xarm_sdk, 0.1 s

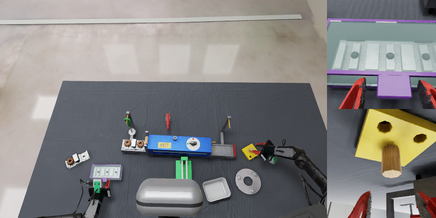R 446 -490 78, 37 44 -82, -77 64 -1, 42. L 278 347 58, 82 -2 -57, -3 -100 -1, 45. Camera 62 -3 1261, 48 2 -88, -1 -100 -2
right.set_servo_cartesian([445.6, -490.3, 78.5, -179.6, 35.2, -129.4])
right.set_gripper_position(396)
left.set_servo_cartesian([278.2, 347.0, 58.1, -179.4, -54.9, -2.5])
left.set_gripper_position(427)

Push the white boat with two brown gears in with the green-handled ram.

right.set_servo_cartesian([445.7, -490.3, 78.4, -179.6, 35.2, -129.4])
right.set_gripper_position(401)
left.set_servo_cartesian([271.6, 347.3, 65.7, -178.5, -55.0, -3.3])
left.set_gripper_position(438)
